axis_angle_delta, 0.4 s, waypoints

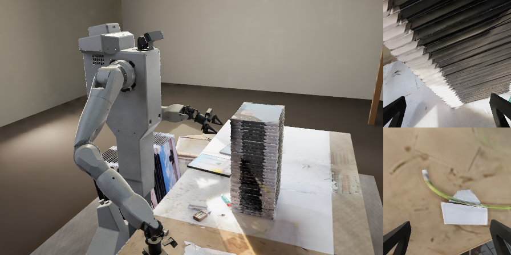R 420 -582 47, 3 6 -100, 84 -54 0, 86. L 443 258 419, 93 2 -38, -12 -93 -34, 90. Camera 984 -1643 1142, -33 88 -34, 94 35 0

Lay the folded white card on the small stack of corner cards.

right position: 1.2 -1.7 -0.1; rotation: -0.28 0.29 0.91 3.9; gripper: 8.7
left gripper: 8.9
